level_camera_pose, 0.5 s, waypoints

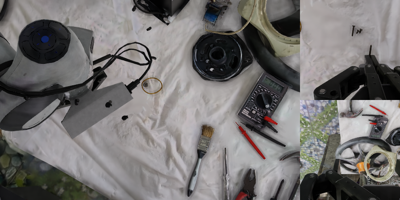R 299 500 -47, 20 90 40, -89 0 45, 88. L -149 828 179, 0 100 -1, -82 -1 -57, 4. Camera 886, 0 98 20, 100 0 0
R575625238520590540411500545088 L463707295500600499418499443004

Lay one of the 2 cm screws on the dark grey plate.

L434707322500600500435500424000
